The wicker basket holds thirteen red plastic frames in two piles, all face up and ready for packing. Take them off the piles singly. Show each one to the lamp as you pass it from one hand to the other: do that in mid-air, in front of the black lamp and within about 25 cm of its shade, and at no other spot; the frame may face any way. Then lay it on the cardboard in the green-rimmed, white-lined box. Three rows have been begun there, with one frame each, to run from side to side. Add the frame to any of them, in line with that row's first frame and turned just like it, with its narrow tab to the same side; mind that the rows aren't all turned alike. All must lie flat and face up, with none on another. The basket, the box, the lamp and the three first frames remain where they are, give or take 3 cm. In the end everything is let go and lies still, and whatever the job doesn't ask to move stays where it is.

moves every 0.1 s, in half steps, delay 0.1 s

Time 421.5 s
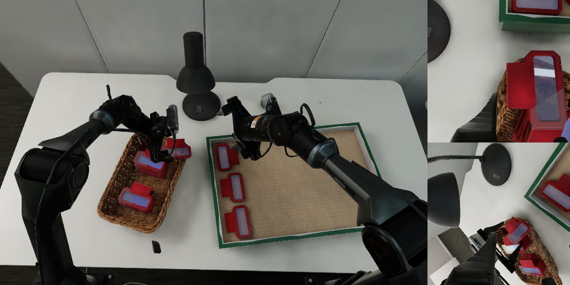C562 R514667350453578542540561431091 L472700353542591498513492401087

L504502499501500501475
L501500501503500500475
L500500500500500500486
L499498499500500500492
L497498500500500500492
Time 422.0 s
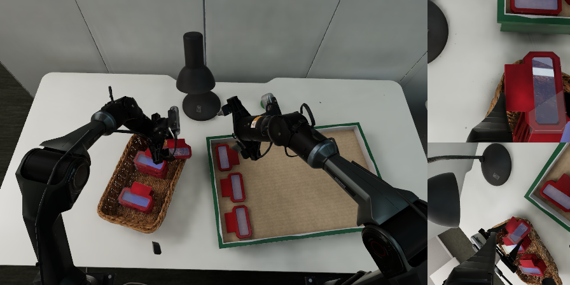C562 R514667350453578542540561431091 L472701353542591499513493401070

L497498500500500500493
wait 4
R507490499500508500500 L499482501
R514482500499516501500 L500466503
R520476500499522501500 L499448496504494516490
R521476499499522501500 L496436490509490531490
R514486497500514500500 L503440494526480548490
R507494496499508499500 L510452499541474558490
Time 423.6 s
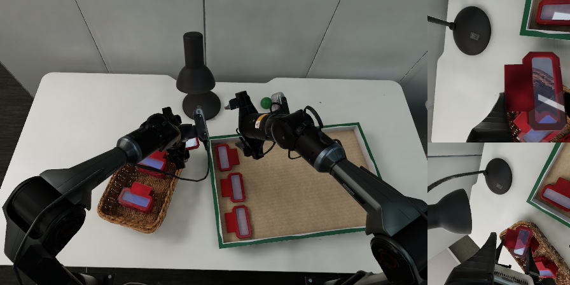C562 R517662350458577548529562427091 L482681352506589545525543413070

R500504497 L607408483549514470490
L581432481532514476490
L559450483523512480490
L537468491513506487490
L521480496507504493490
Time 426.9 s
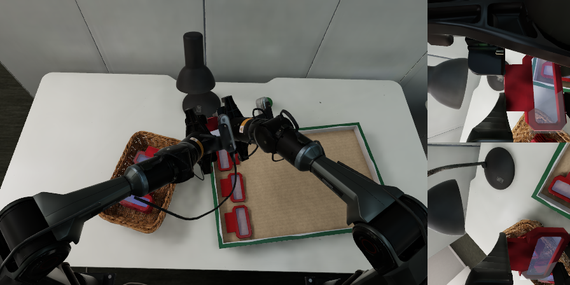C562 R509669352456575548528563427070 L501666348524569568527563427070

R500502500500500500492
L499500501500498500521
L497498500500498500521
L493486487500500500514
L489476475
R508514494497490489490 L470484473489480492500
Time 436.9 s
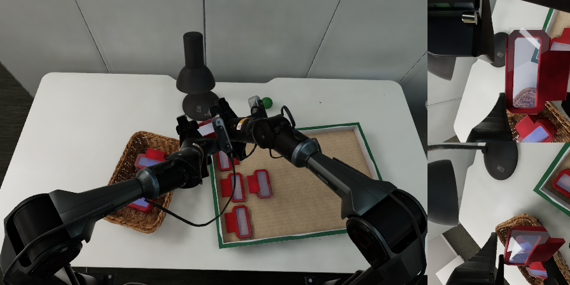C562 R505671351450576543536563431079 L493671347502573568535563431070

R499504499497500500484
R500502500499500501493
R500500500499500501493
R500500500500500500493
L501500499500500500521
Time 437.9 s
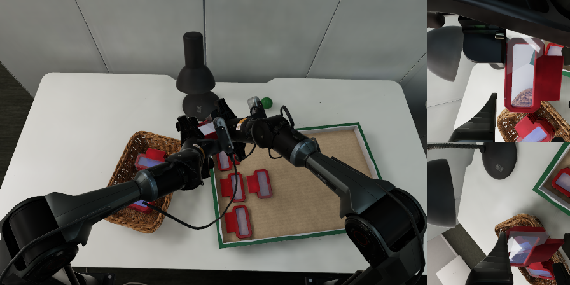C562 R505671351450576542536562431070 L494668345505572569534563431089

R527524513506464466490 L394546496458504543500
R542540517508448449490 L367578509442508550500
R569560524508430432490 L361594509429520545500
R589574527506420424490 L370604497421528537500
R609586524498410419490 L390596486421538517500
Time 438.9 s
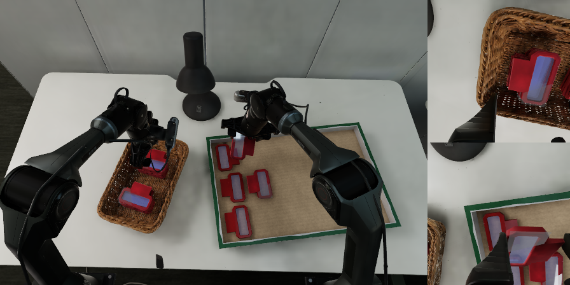C562 R530694358490599511599511498070 L457691347503600504488505401089

R548522500490472479490 L480520494480534460500
R530508499494486489490 L490514496486526469500
R518500499497494494490 L496512490490516482500
R516498499 L499510487490508490500
R514498500 L501510484490504496500
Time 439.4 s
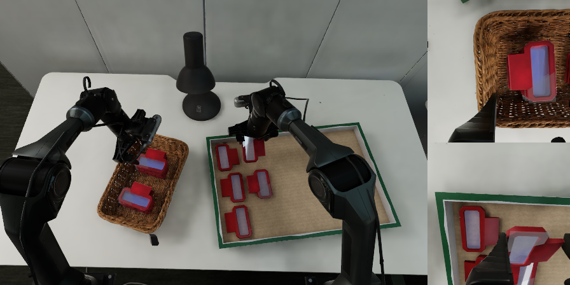C562 R536698359497600506599502514070 L452693349523597494470502405089

R513498499 L501510484490502496500
R511498500 L501512484490502499500
R508498500 L500512486490502499500
R506498500 L500510486493502499500
L500504492
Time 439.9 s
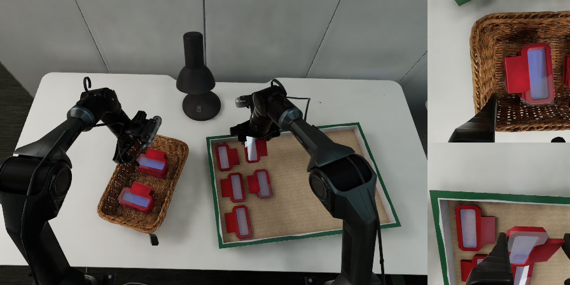C562 R538698359499600505599500515070 L453694347524597491468499405089

L500502497
L499502496
L497502497
hold
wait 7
R499522501496500499490 L496518499497488506500
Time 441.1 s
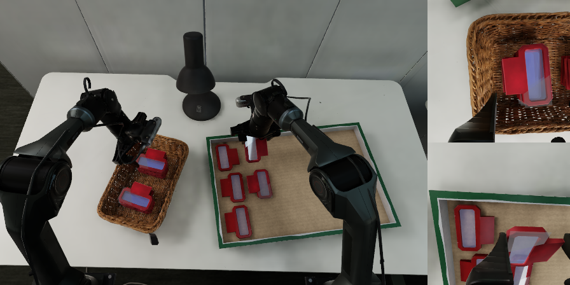C562 R538698359499600505599500515070 L453694347525596490468499405089

R500542503492500497490 L492536497497476511500
R499572504486500497490 L493552499499478510500
R501594504483500497490 L492560503501484510500
R500586503486500497490 L497540506503494506500
R499568501492500500490 L500520506
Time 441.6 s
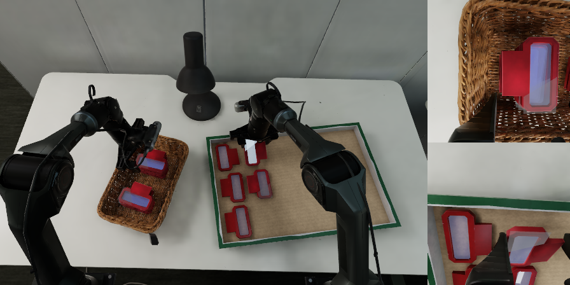C562 R538707359501600499599499515070 L451701345522597490479495402089

R496542501 L501506507
R496538499 L501502507
R496534499 L501502507
R497532497 L501502507
R496532496 L503502506503500503473
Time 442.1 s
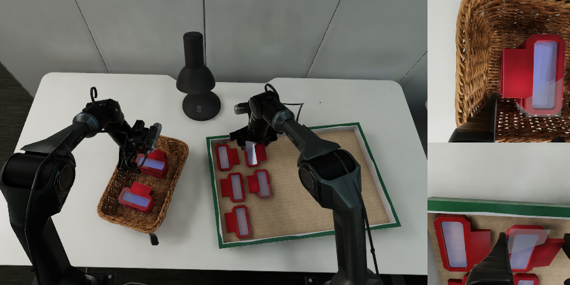C562 R538710360501600498599499515070 L451703345522597490479495402089

R496530496 L501502504501500501473
R496528496 L500500503501500501484
R497526494 L500500503501500499493
R497524494 L500500503501500499493
R497520494 L499500501500500500493
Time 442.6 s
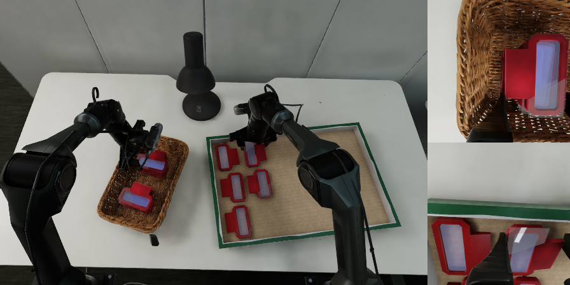C562 R538711360501600498599499515070 L451703346521597491479495402070

R497518494497500500514 L500484500
R500516494497500500511 L501466501
R499490496500500500507 L504446501503492511490
R497466500504502501500 L507426496506486523490
R494432500510506504500 L518434499518470538490
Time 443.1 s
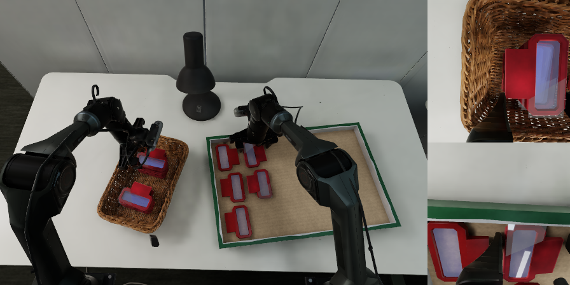C562 R539714360501600497599499515080 L452700346518598492482495402070

R492398500516508507500 L527452501528460548490
R465372499523536525510 L544460513544452544490
R439360496528562542510 L552460521557452537490
R421364489527584558506 L575444527568456517490
R411366487526594568500 L591430528576462503490
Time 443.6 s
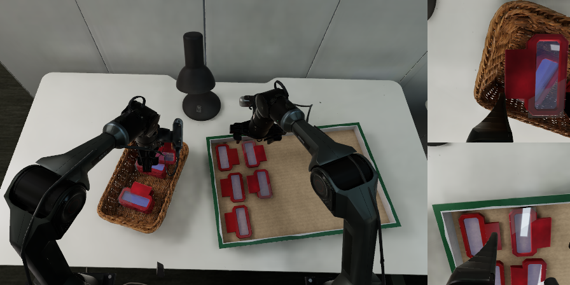C562 R535698359490599508599510495089 L460691347487598516506517402070

R411368479517596574500 L613420520578470481490
R411366470513594578500 L627414511575478467490
R421376466506582574500 L623420498562486460490
R429386466503572568500 L612426490549494459490
R448408470500552554500 L582442489534498466490
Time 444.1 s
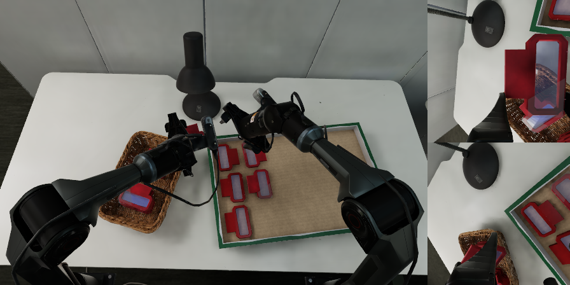C562 R518677353461586532564551442089 L484678349492581558526558423070

R462426476500538542500 L558454490524498473490
R477446486500522525500 L528470494514498483490
R486460494503512514500 L511478497508498491490
R492468497504504507500 L501484501504500496490
R494470497506502506500 L500484500
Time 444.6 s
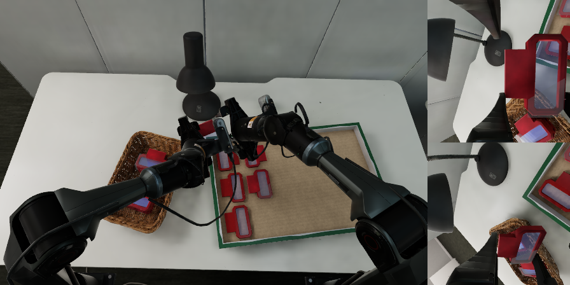C562 R513670350453579540539559429089 L493673347501574567534563430070

R494470497507500504500 L499486501
R494470497507500504500 L499486501
R496476499504500504500 L499488501
R497486500 L499492501
R500494500
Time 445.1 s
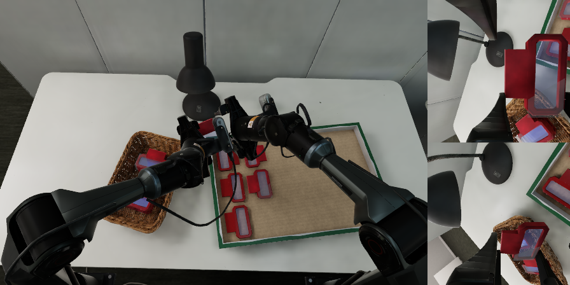C562 R512667350452577542537561430089 L493672347502573568535563431070

hold
hold
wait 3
R484512507501498501500
R470524513
R460534517501496504500
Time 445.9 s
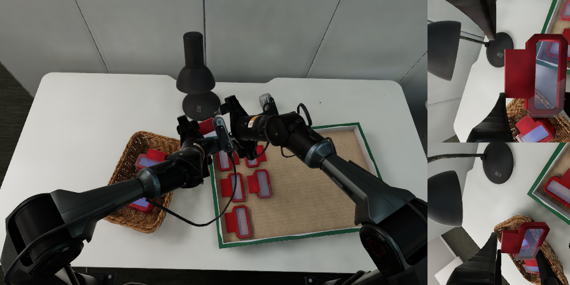C562 R511667350451576543537562431089 L493671347502573568535563431070

R459542518
R472532514
R483518509
R492508506
R493504504
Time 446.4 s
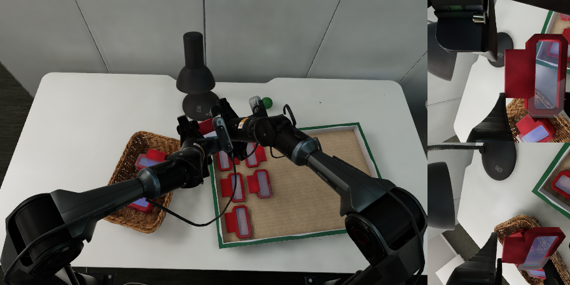C562 R506672352449576542536563431089 L493671347502573568535563431070

R494504503
R494506503
R496506501501500501473
R497504503501500501473
R499502501500500500484
R500502500501500499492
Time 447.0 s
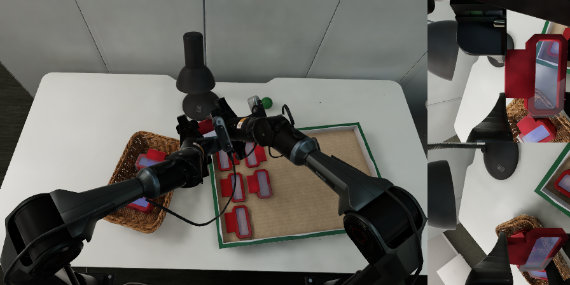C562 R505672353449575542536563432070 L493671347502573568535564431070

R501502499500500500492
R501502499500500500493
L501500499500500500521
L501500496500500500521
L501488487500500500514
R500502497 L501476476
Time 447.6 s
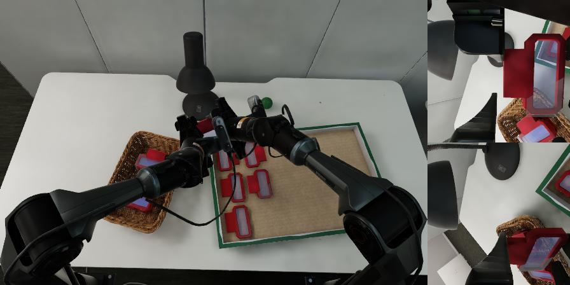C562 R505672353449574543536564432070 L493671347502573569535564431089

R513510496499492490490 L473486473490500510500
R524518496499484482490 L443504475477500523500
R551536494499470465490 L404548489458504537500
R574548494499458453490 L377580502442506544500
R607562491496444442490 L371594504432516537500
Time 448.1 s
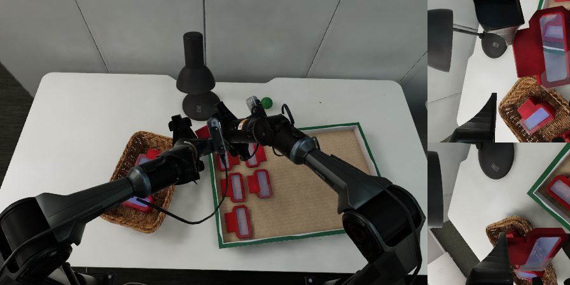C562 R510677351454581535554557438070 L482673345494582556524556421089

R627572486491434435490 L376602497425522530500
R640578476483428435490 L395594489425532510500
R647578469477426438490 L409586483426538494500
R647570460473426445490 L431570485436542476500
R646562456467426451490 L445558487443546463500
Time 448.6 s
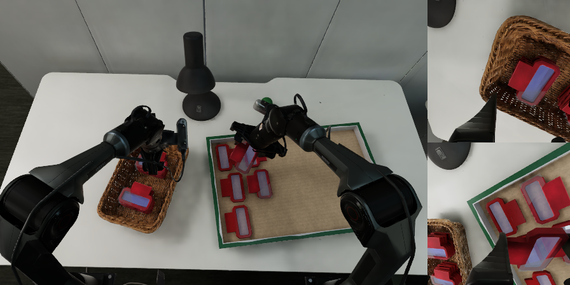C562 R533691346477597512591526467070 L461689345492598518505519402089

R626548456467438462490 L462540496460542455500
R609538459469448472490 L472526500472538452500
R586526464475460480490 L484516501484528459500
R573518469476466484490 L492510503490522467500
R549510479483480489490 L501506499493512482500
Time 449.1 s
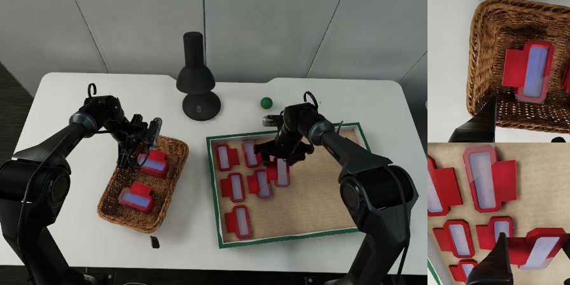C562 R555700339497599489600503504070 L451695346520598496483500401089

R530504484487490493490 L506504497494508489500
R517500491493498496490 L507504493494502494500
R513498496 L507504493493502496500
R511496497 L507506493493502496500
R511496497 L507506493493502496500
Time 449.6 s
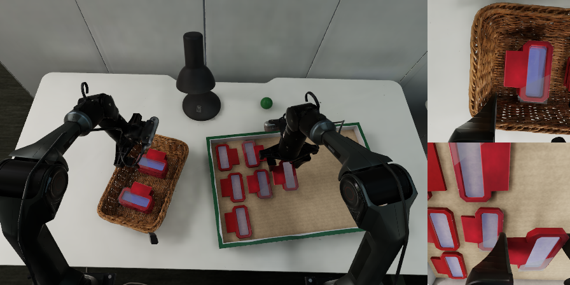C562 R558701337501599484599501511070 L451695347525597495479500402089

R510496499 L506504494
R508498500 L503502497
R504500501
hold
hold
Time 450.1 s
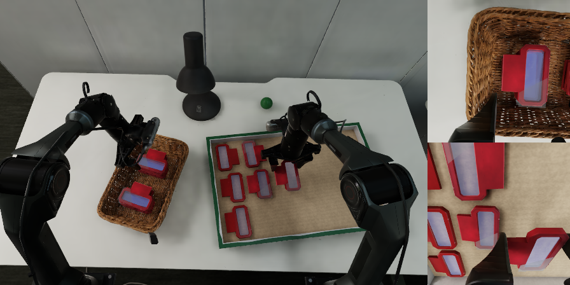C562 R560701337502598483599500511070 L452696346526596492478498402089

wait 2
R503518500496500499490 L499520501500502503500
R508538500490500499490 L499538504500504506500
R511558500487500499490 L497552506500508508500
R513568499487500499490 L496556507501508510500
R501554499492500500490 L497540506503508508500
R492538503 L500522503504506507500
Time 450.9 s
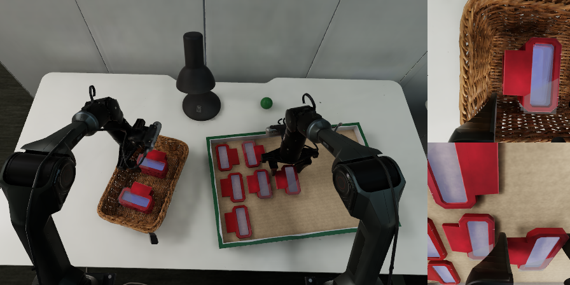C562 R562710336503597474599499510070 L451703346524597490477495403089

R489520506 L499508501504504504500
R489508509 L500506500
R492502509 L499506499
R493502507 L499504499
R493502504 L500504497501502501473
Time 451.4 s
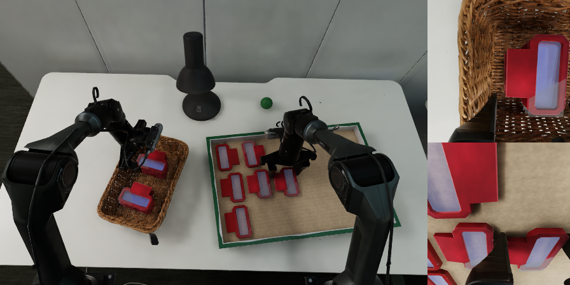C562 R562713336504596473599499510070 L451705347522597491476496403089

R493502504 L501502499501502501473
R493502504 L500500500501502501485
R494502503 L500498500500500500493
R496502501 L500498500500500500493
R496502501 L500500500500500500493
R496502501501500501514 L500482500
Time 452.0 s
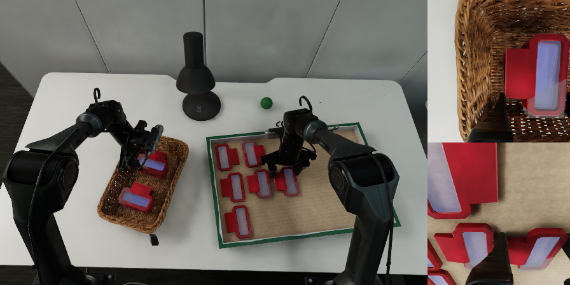C562 R562713336504596473599499510070 L451705347521597491475496403070

R496502501501500501507 L501466501
R497482500504500501500 L504442499503492511490
R501462496506500500500 L508422497503484523490
R494426497516504501500 L520434500516466538490
R487398501523510503500 L527452504527454549490
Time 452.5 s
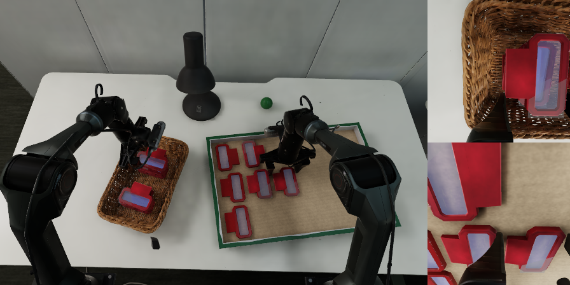C562 R560711338502598478600500510077 L453698346514599493479496402070

R443390520534536514513 L542460514544448544490
R407392537541562524513 L552460524557448537490
R374394541538582538508 L574446528569452515490
R361392543537588548500 L591432531575456501490
R357388536530592561500 L613420522578464481490
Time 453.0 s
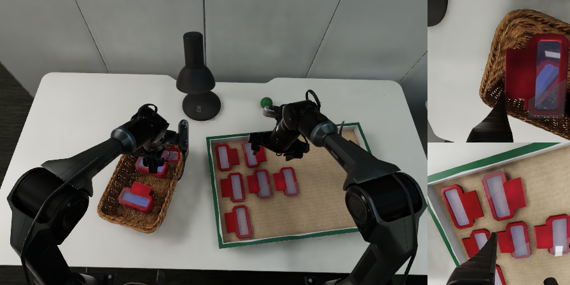C562 R545691344487599505597514479089 L464690347484596524506525404070

R356384531526592571500 L627412514576472466490
R373394520517584574500 L623418501565482457490
R390406512510574572500 L615426493552488456490
R425432504503556557500 L585444491535494462490
R448448502500540542500 L561456493524496470490
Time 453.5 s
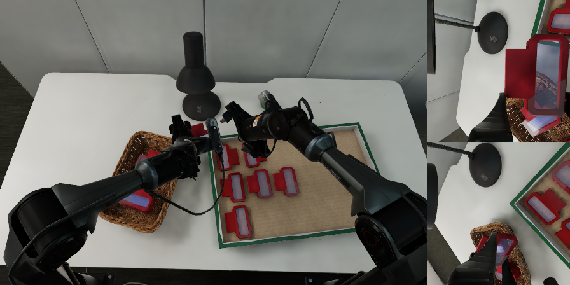C562 R517671350457583536555556437089 L487676348495578562527561426070

R475470500499522524500 L533470499513496482490
R492484497500510511500 L516480501507496490490
R500490497 L504486504504498493490
R503492497 L503486506503498494490
R503492497 L501488504503498494490
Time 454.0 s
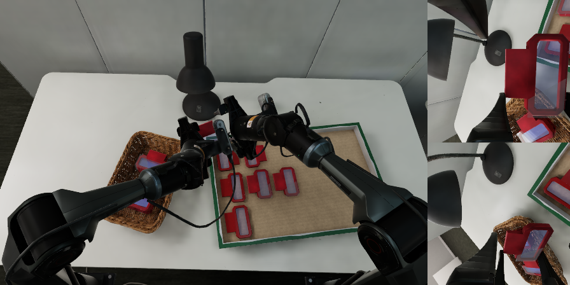C562 R512667350452577542538562431089 L493673346501574568533564430070

R503492497 L501488504
R503494497 L501490504
R501496499 L501492504
L501494504
L500496503
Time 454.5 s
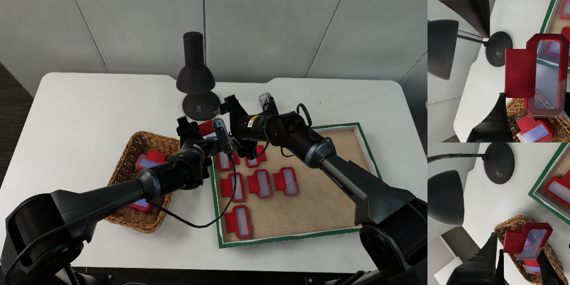C562 R512666350452576543537562431089 L493672347502573568535564431070

L500496503
L500496503
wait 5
R487514504499500501500
R475528509500500503500
R465540513500500506500
R460546514
R473536510
R486522506
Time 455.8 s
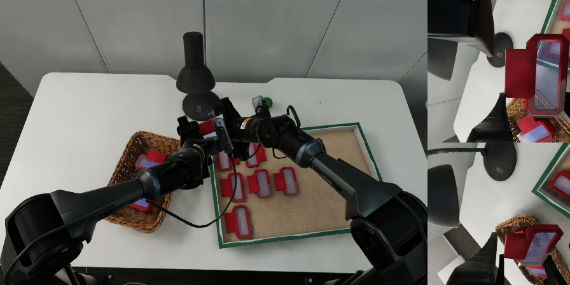C562 R506671351450575543535563431089 L493672347502573568535564431070

R494512506
R497510503
R497510503
R499510504
R497508503500498500473
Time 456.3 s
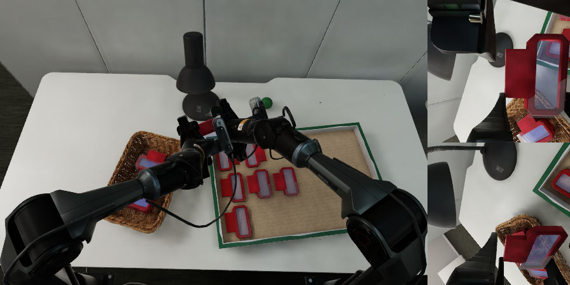C562 R506672352450575543535563431089 L493672347502573568535564431070

R499506501500498500473
R500502500500500500484
R501500501501500499492
R501502501500500500492
R501500501500500500493
L500500500500500500521
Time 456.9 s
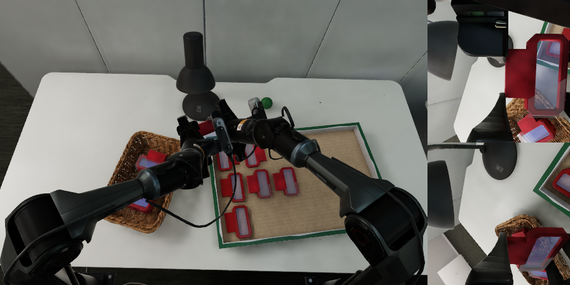C562 R505673352449575543535563431070 L493672347502573568535564431070

L501500499500500500521
L500486486500500500514
L499476476
R518508504501494490490 L484480470494480492500
R535516507501486482490 L472492469487460482500
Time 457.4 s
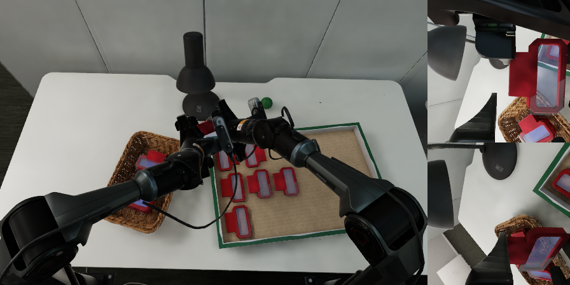C562 R505673352449575542536563432070 L494667345504572570537564432089

R565530508501474467490 L452520483479430468500
R591540511501466456490 L443540497474410455500
R619550511500454446490 L438556506474398452500
R637558507496446439490 L434568507474392452500
R651562498490442439490 L436572502474390455500
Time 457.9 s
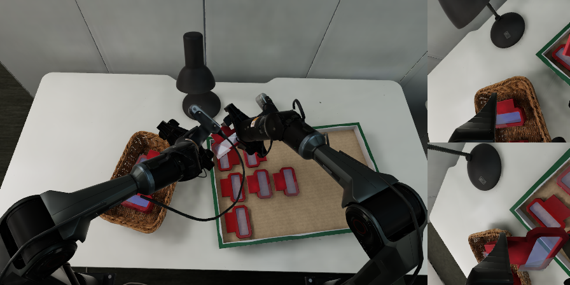C562 R521681353461586533563551442070 L485671345492580560580541456089

R657562490484440442490 L439570496476388456500
R658560477479438448490 L442566493479386459500
R658556469474438452490 L446566489479386462500
R654552459470438459490 L449564486480384466500
R653548452466438466490 L452562483480384469500
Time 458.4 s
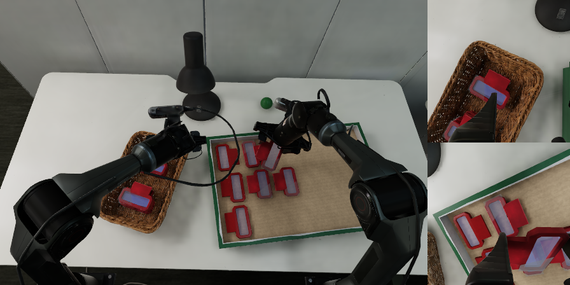C562 R555695349487599508596515476070 L474683346481591536594507533089

R637538447465444473490 L456560479480382472500
R623532447466448480490 L460558477482382473500
R590520455472462486490 L467556476482394479500
R565512466477472492490 L473554476483404483500
R537502480486486494490 L480554477484432490500
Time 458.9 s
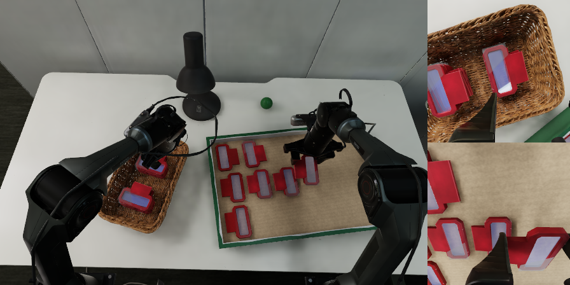C562 R577701341499599488600502506070 L467691345481597515551497586089

R520498489492492497490 L486554480486454494500
R510494496 L491542483490476499500
R507494496 L496530484492490500500
R507494496 L497522486493496501500
R507494496 L496520484492498503500
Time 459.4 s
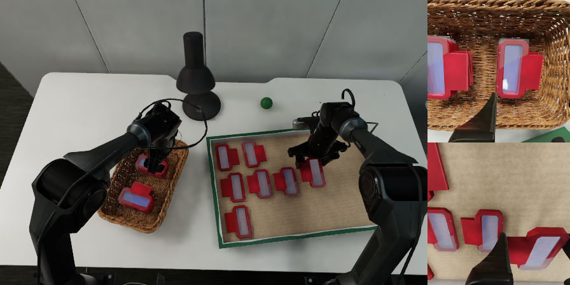C562 R579702340500599484599501511070 L465696344482598507527498596089

R506496497 L496520484492498503500
R504498499 L496520484492498503500
L497516486493500501500
L497510489
L499504493
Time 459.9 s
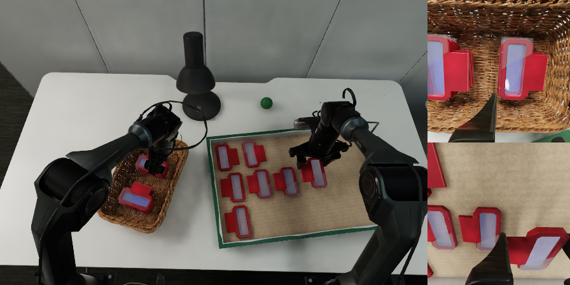C562 R580701339501598483599501511070 L465698342481598505526500596089

hold
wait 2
R506518500494502500490 L500520497499504504500
R511538500490502499490 L501540496499506507500
R514556500484502499490 L503554494500508508500
R514566497483500497490 L506556497501510507500
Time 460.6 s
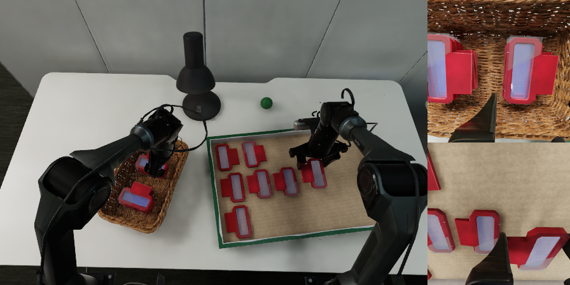C562 R581706340501598478600501510070 L464703341479598502527504596089

R504552496487500499490 L508536500504508504500
R494536497494500500490 L507516504504506501500
R492516500 L506502506504504501500
R493506504 L506498506
R494502506 L506498506
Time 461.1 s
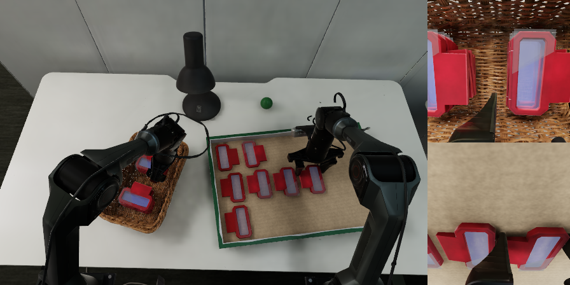C562 R582713338502596472600501510070 L465708340477597502529504595089

R494502503 L506498506
R494502503 L504498504503502500473
R494502503 L504498504503502500473
R496502501 L503498503503500500485
L501498501501500499492
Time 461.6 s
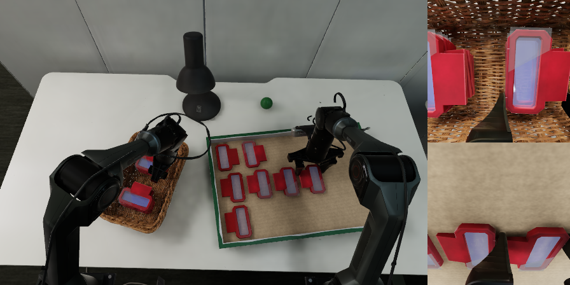C562 R582713338502596472600501510070 L465708341477597504531503595070

L501498501500500500492
L499498501500500500492
R497502500500500500514 L499482501
R497502500500500500507 L500466503
R499484501503500500500 L501430504501512501490
